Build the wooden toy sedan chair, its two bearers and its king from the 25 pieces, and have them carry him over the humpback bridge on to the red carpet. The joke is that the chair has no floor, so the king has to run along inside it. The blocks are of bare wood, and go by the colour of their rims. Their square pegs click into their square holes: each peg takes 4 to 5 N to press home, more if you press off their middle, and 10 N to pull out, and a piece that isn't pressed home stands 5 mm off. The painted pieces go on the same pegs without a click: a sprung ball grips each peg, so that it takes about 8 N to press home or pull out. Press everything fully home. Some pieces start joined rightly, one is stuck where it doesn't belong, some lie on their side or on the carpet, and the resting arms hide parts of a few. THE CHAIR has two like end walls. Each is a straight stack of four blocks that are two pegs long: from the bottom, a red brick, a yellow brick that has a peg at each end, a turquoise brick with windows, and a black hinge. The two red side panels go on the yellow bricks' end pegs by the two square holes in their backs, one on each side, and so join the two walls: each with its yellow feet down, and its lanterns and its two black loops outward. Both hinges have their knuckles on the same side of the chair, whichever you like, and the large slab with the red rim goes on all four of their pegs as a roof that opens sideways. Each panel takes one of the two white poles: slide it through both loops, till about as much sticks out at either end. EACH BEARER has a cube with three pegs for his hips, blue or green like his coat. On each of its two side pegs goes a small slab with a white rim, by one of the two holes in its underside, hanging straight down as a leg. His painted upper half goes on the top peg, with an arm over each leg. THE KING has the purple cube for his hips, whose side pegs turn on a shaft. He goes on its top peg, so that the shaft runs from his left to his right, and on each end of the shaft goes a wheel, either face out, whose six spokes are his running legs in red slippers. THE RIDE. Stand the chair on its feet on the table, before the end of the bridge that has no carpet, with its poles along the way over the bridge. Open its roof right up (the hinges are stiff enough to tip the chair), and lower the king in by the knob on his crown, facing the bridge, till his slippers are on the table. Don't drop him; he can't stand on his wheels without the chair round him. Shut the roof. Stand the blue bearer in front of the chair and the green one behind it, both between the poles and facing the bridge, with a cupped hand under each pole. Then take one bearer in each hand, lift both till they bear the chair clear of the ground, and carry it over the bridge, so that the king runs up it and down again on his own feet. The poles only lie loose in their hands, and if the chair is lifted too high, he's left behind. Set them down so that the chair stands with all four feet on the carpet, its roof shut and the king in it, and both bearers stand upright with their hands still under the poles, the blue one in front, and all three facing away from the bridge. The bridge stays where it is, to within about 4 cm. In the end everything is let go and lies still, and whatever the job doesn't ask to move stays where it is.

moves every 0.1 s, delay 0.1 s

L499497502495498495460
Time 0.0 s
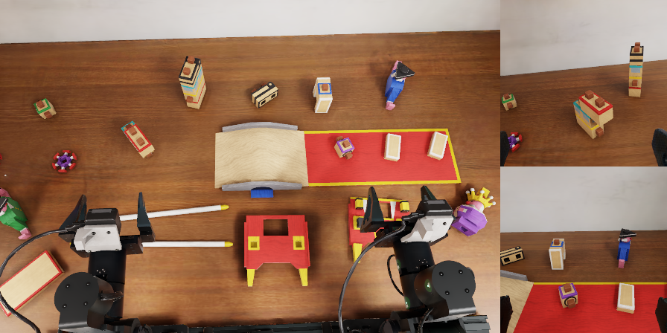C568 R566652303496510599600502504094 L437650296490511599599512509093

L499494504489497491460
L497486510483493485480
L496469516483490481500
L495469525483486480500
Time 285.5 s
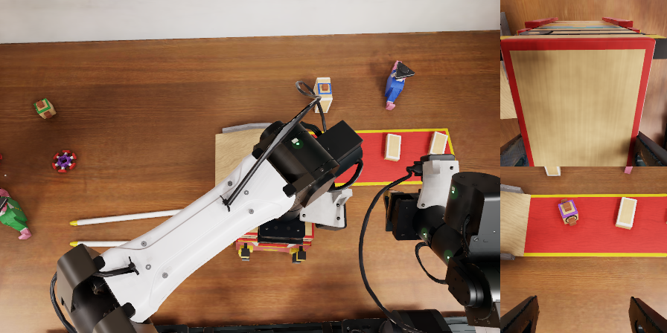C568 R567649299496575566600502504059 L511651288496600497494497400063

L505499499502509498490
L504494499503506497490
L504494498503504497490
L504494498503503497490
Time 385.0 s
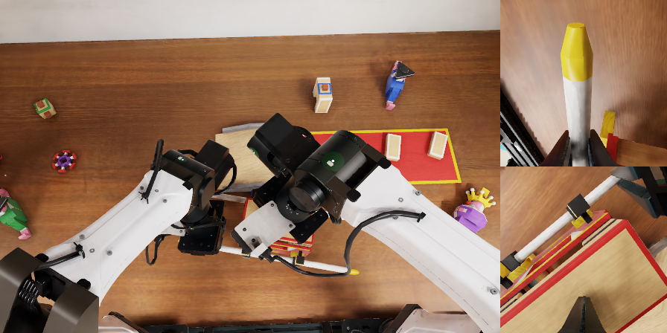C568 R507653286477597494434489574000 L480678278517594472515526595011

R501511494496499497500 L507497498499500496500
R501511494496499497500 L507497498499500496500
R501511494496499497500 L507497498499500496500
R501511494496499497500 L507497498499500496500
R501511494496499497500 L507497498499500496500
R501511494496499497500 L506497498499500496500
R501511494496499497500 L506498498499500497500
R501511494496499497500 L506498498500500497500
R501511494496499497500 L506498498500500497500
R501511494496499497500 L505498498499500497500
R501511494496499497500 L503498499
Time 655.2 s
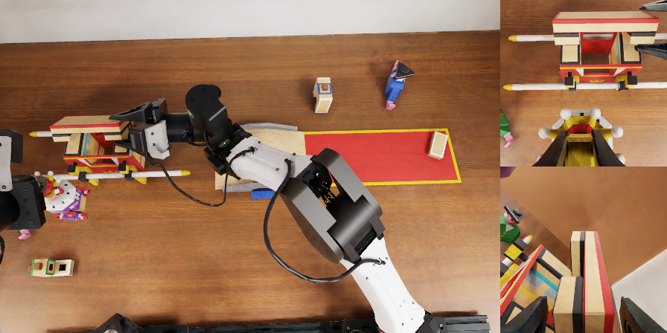C568 R433649330400501495496428569047 L415631297498579562600499503016

hold
hold
hold
hold
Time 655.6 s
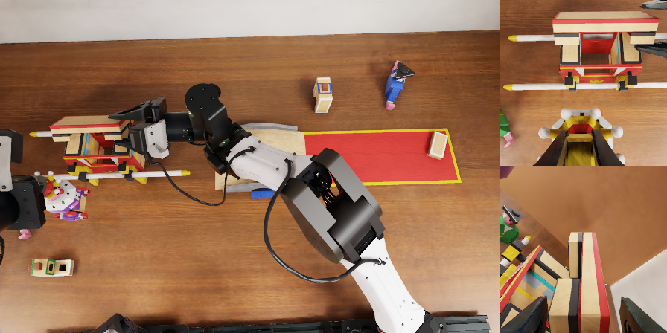C568 R433648330400501495497428569047 L415631297498579562600499503016

hold
R500501500500500500460
R500500500500500500460
R500500500500500500470
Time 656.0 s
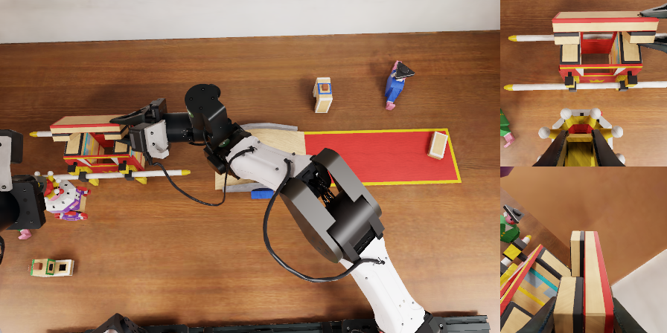C568 R433649330400501495496428569031 L415631297498579562600499503016

R500500500500500500470
R500499500500500500470
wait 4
R500500501496500500490
R500501502492500499490
R500502503488500499490
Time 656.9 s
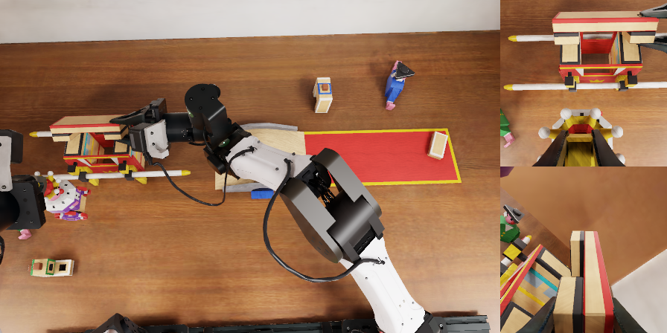C568 R433649330400501495496428570031 L415631297498579562600499503016

R500503504485500499490
R501503506479500499490
R501502508474499498490
R502501510471499498490
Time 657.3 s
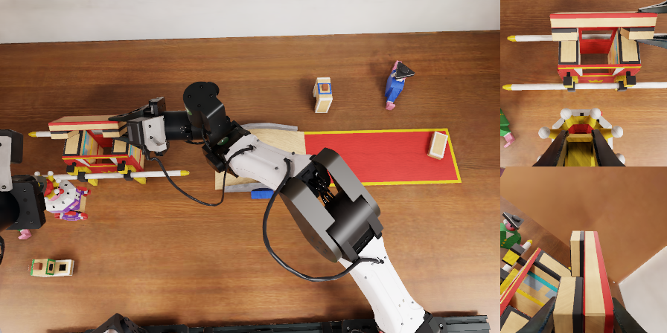C568 R432648331400501496496437578031 L415631297498579562600499503016

R502502510469499499490
R503503509468499499490
R503503510468499499490
R503504510468499498490
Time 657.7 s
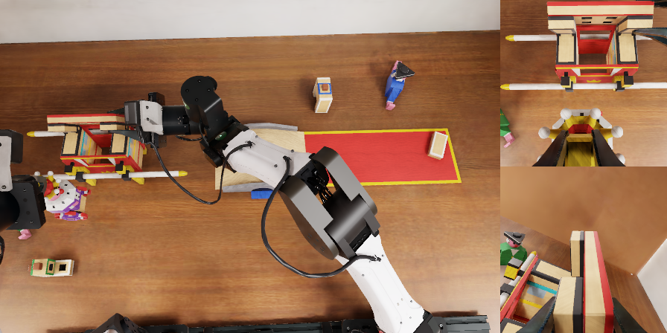C568 R431648334400501496496459591031 L415631297498579562600499503016

R503504510468499498490
R503505509468499499490
R504506510468499499490
R504503507476499499490
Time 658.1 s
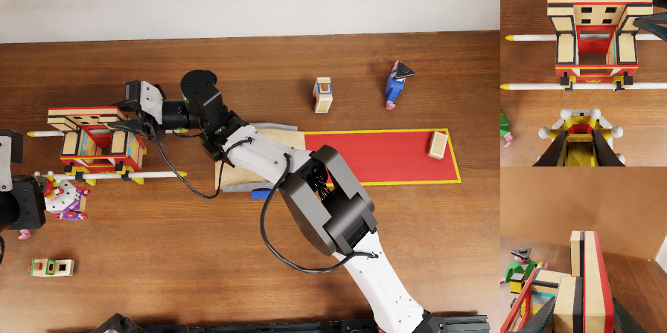C568 R431648337400500496496486599031 L415631297498579562600499503016

R503500504485499500490
R504500502491499500490
R503500501494498500490
R503500501496498500490
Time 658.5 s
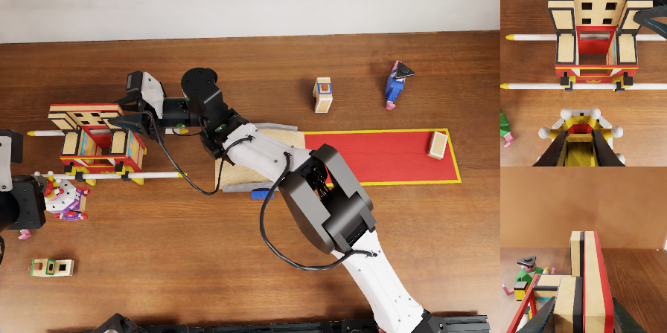C568 R431648338400500497497499600031 L415631297498579562600499503016

R503500500497498500490
R503500500497498500490
R504500500497498500490
R504500500497498501490
R503500500497498501490
R503500500497498500490
R503500500497498500490
R503500500497498500490
R503500500497498500490
R503500500497498500490
R503499500497498501490
R503499500497498500490
R503499500497498500490
R503499500497498500490
R503499500498498500490
R503499500498498501490
R503499500
R503499500497498500490
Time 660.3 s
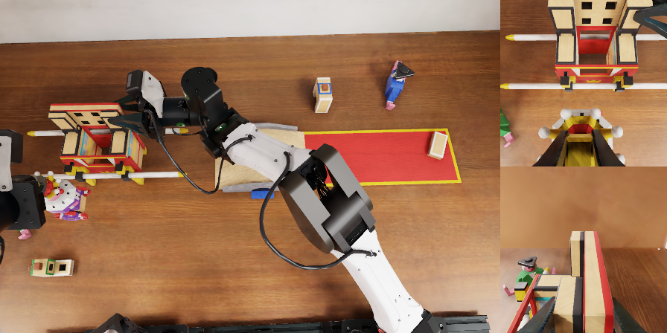C568 R431648338400500496496500600031 L415631297498579562600499503016

R503499500
R503499500
R503499499
R503499499
R503499500
R503499499
R503499499
R503499499 L502488513
R503499500 L503477526499501500490
R503499500 L505463547
R503499500 L506457560
R502499500 L506466562500496500490
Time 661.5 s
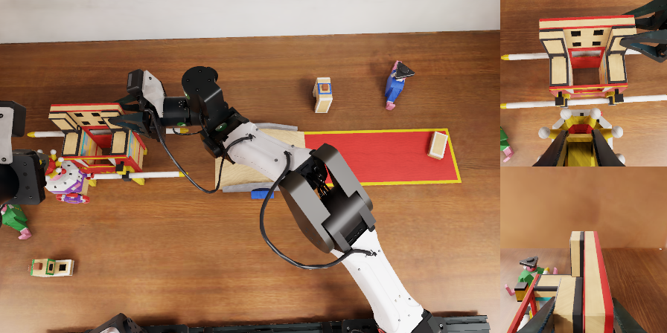C568 R431648338400500495495501600031 L418624307502579561600499498016

R502499500 L505476557500494500490
L499489545499493500490
R502499500 L496495536500494500490
R502499500 L493498523500495501490
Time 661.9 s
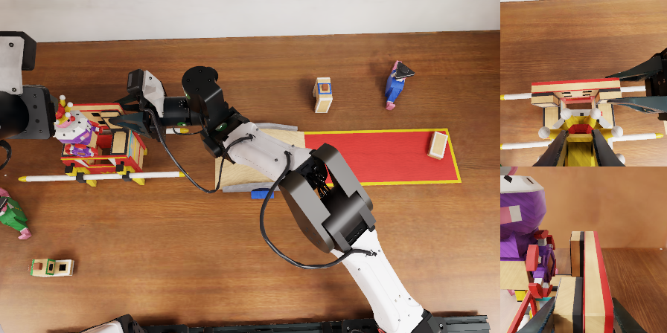C568 R431648338400500495495501600031 L421617325503579561600498499016

R502499500 L493497517501496502490
L494494512502497502490
L495493510502498502490
L496494509502498502490
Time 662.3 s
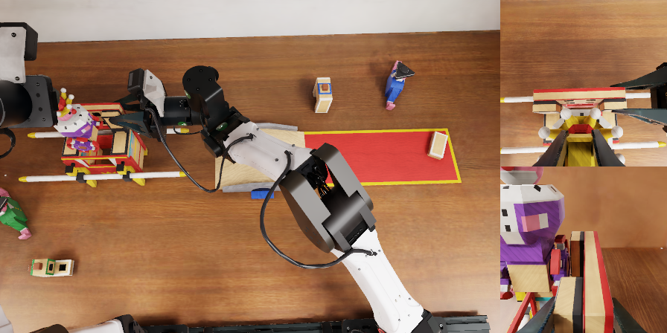C568 R432648339400500495495502600031 L420618328501580560600497501016

L496495508
L496496508
L496496508
L497496508
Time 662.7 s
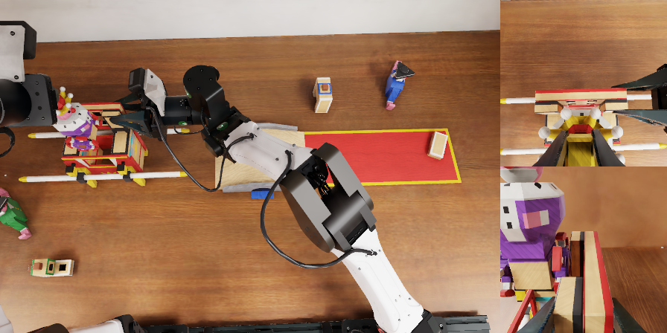C568 R432648339400500495495503600031 L420618328501580560600498502016

L497496508
L497496508
L496496508
L496496508
L497496506
L497496505
L498496505
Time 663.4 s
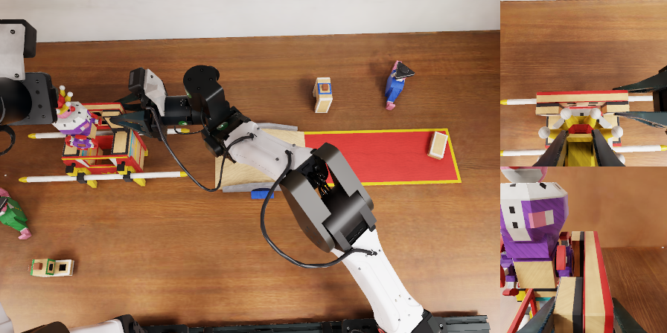C568 R432648339400500495495503600031 L420618329500580560600498502016

L498496505
L498496505
L498496505
L497496505
L497496505
L498497504
L498498504
L498498504
L498498504
L498498504
L498498504
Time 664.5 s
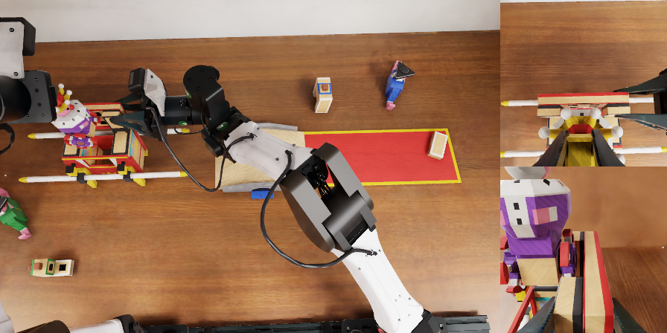C568 R432648339400500495495503600031 L420617329500579561600499503016

L499498502
hold
hold
hold
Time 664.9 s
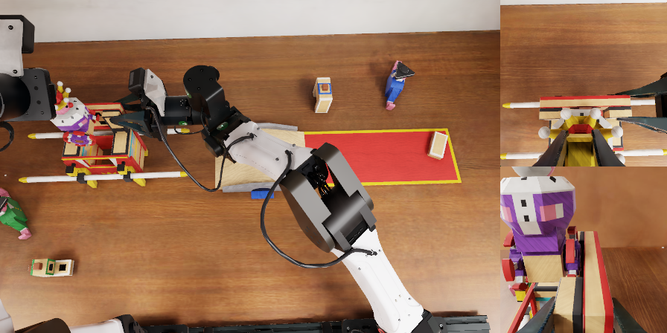C568 R432648339400500495495503600031 L419617330499579561600499503016

hold
L501504501
L502509501499499500490
L502510500
L502514499
L502516499497500499490
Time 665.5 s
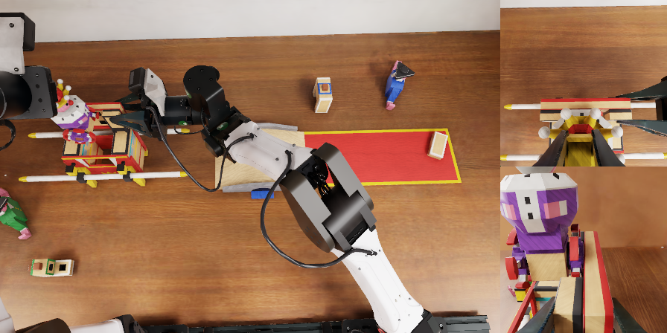C568 R432648339400500495495504600031 L419617331498579562600500504016

L503518498496500499490
L503517498496500499490
L503518498496499499490
L503518498497499499490
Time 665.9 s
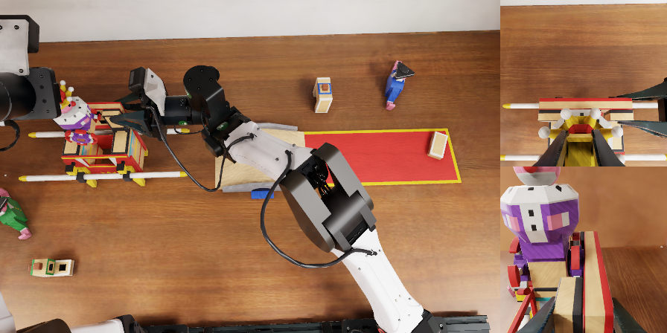C568 R432648339400500496496504600031 L420619331497579561600500504016

L503517497497500499490
L503513497497500498490
L503510497
L503509497
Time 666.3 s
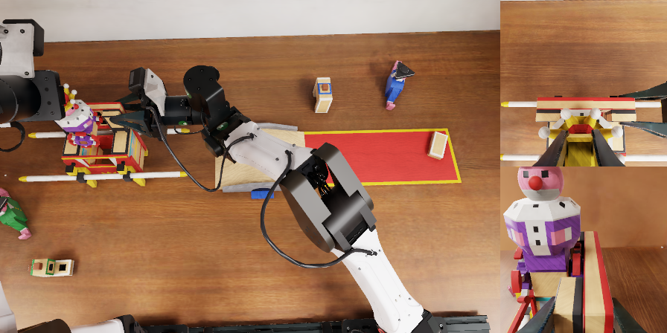C568 R432648339400500495495504600031 L420621331497580560600500505016

L503509497
L503509497
L503509497
L503509497
L503508497
L503504498
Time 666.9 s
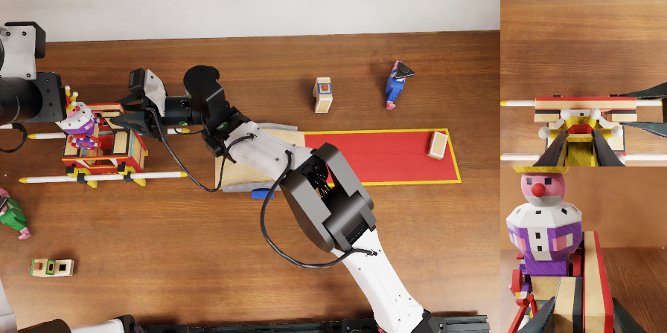C568 R432648338400500494494503600031 L420623331497581559600500505016

L502501498
R500500503 L502500498
R500500502 L502500498
R500500502 L502500498
R500500502 L502500498
R500500502 L502500498
R500500502 L502500498
R500500502 L502500498
R500500502 L501499499
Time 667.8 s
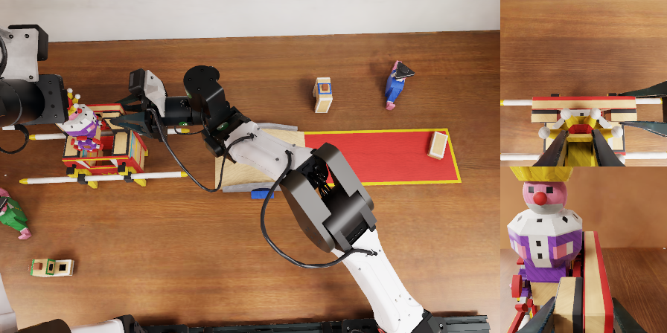C568 R432648338400500494494502600031 L420624331498581558600499505016

R500500502 L501498499
R500500502 L501497499
L501497499
L501498497501501501490
L501498496502501501490
L501498496
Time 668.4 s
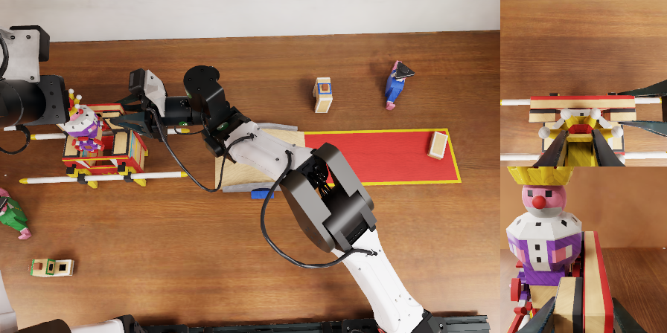C568 R432648338400500494494502600031 L420624331498581558600499505016

L501495496
L501494496
L501494497
L501495497
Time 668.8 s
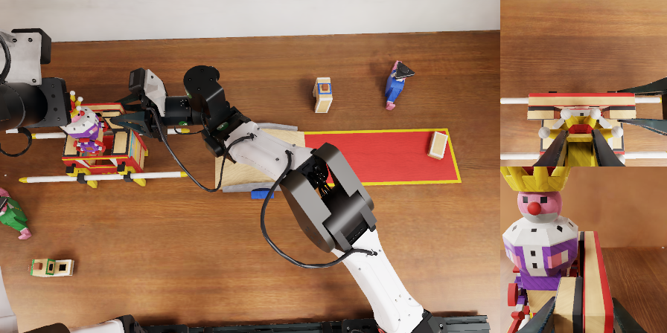C568 R432648338400500495495503600031 L421625331498581558600499505016

L500494497
L500495497
L500494497
L500494497
L500494497
L500494497
L500494497
L500495498
L500497499
hold
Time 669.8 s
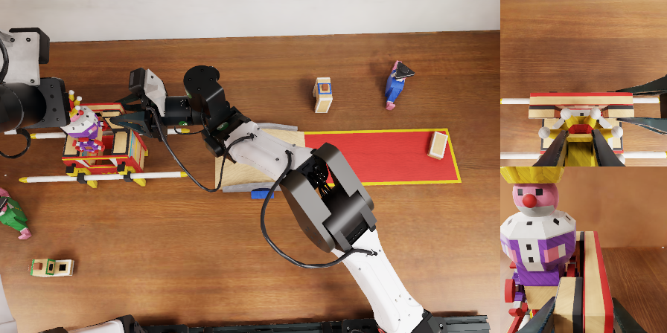C568 R432648338400500495495503600031 L421624330498580559600499505016

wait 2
L499503500499501501490
L499506501
L499508501
L499511501499501501490
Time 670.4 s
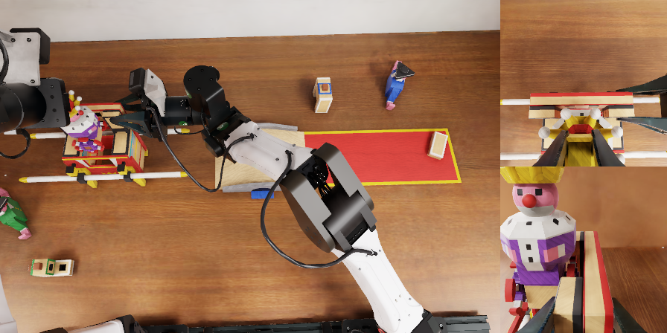C568 R432648338400500495495503600031 L421624330498580559600500504016

L499510501
L499508500498501501490
L499506500
L499504500
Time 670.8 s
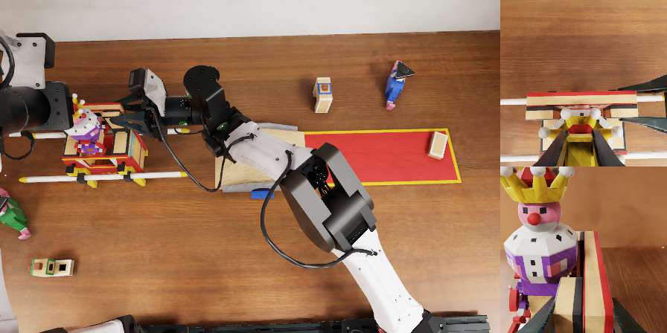C568 R432648338400500495495503600031 L421626330498581559600500503016

L499505500
L499504500
L499504500
L499503501
L499503501
L499503501
L499503500
L499503501
L499503501
L499503500
L499503501
L499503501
L499504501
L499504502499499499490
L498504502
L499504502
L499504502
L499504502
L498504502
L499504502
L499504502
L499504502
L499504502
L499504502
L499504502
L499504501
L499504501
L499503501
L499503501
L499503501
L499503501
L500502501
L500502501
hold
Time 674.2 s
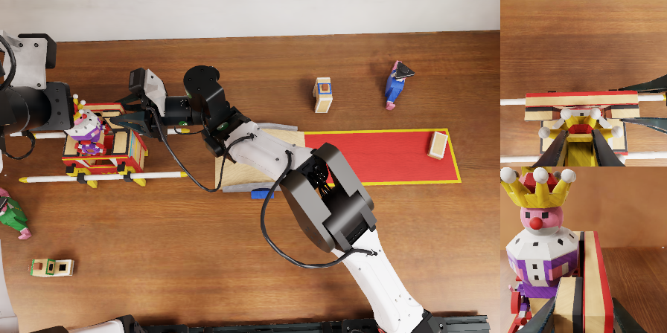C568 R432648338400500495495503600031 L421627331499581558600500502016

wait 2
L499506500
L499511500
L500519498
L501522497500499500490
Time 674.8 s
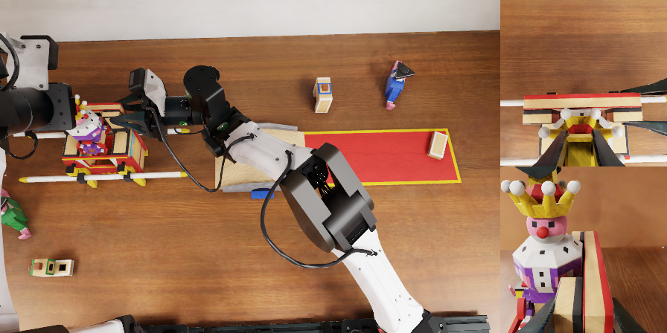C568 R432648338400500495495503600031 L420630332499581558600500503016

L502521496
L501517495
L500511494
L500507494
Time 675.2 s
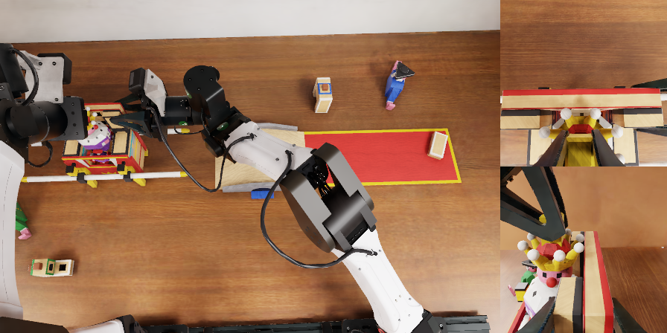C568 R432648339400500495495503600031 L420641332499583556600499503016

L501503494
L501501495502499501490
L500499495
L500499496503499501490
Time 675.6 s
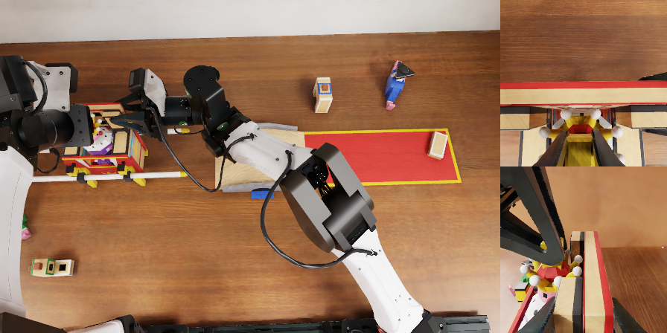C568 R432648339400500495495503600031 L421645332499583556600498504016

L500496495503499501490
L500496495502499501490
L500496496503499501490
L500496496503499502490
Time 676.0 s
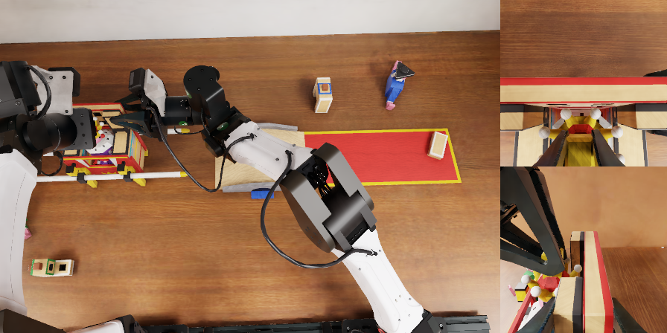C568 R432648339400500495495503600031 L421648331499583556600498504016

L500496495
L499493496502499502490
L499491497503499502490
L499490497503499502490
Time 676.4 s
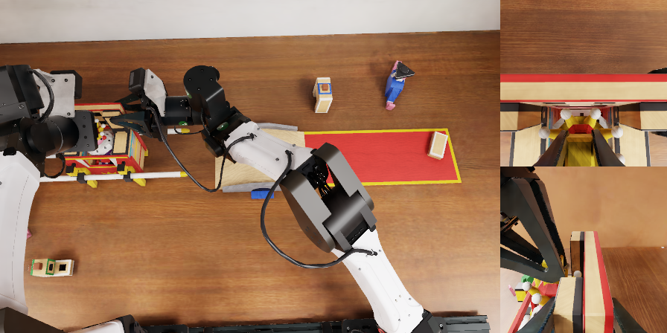C568 R432648338400500495495503600031 L421649331499583556600498504016

L499491497503499502490
L499491496503499502490
L499491496503500502490
L499490496502500502490
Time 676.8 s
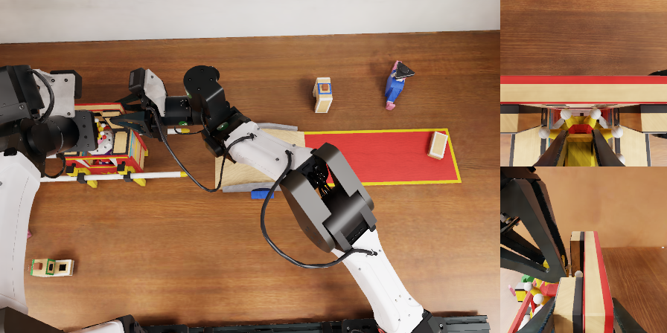C568 R432648338400500495495503600031 L421649331499583556600498505016

L499490496502500502490
L500489497503500502490
L499489497503500502490
L499490496502500502490
L499490497503500502490
L500489497503500502490
L500495497502500502490
L500500497502500502490
L499507496
L499512496
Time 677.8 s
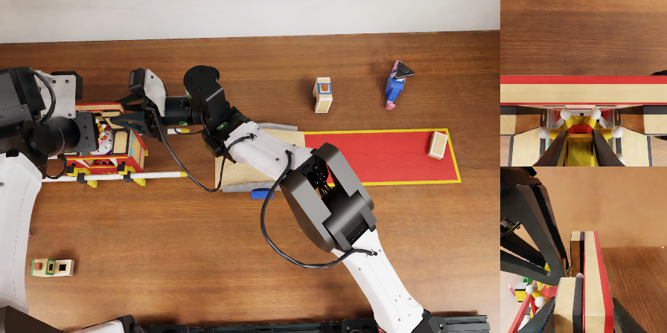C568 R432648338400500495495503600031 L421651332499582557600498505016

L499506496
L499505496
L499505497
L499506496
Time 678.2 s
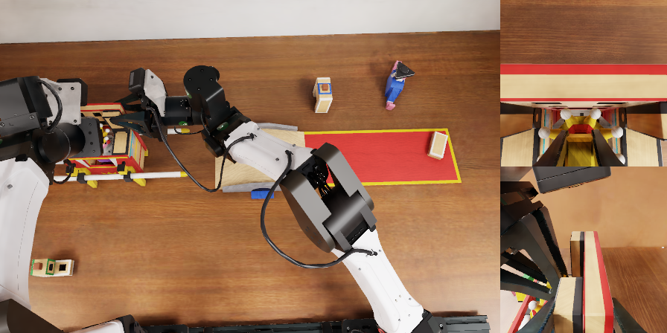C568 R432648338400500495495503600031 L421655331499582557600498505016

L499505497
L499504497
L500504497
L500505497
